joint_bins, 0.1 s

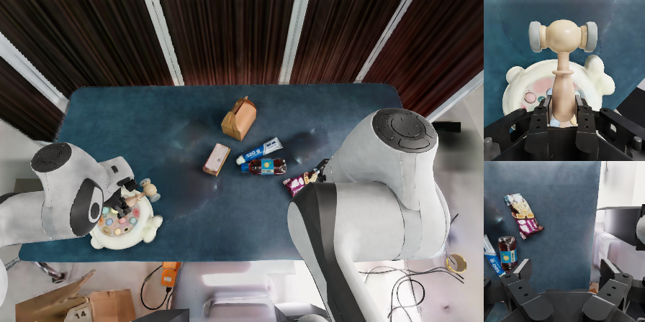R joints 0 -40 0 -152 0 112 46, 332 -248 309, 0 0 -100, -100 1 0, 85. L joints 0 -9 5 -154 2 144 14, 400 285 136, -2 1 -100, -83 -56 1, 27. Camera 190 -58 892, 40 -2 -92, -5 -100 -1

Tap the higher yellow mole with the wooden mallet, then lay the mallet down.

128 128 128 128 128 128 128 255 125 131 125 128 125 132 120 0
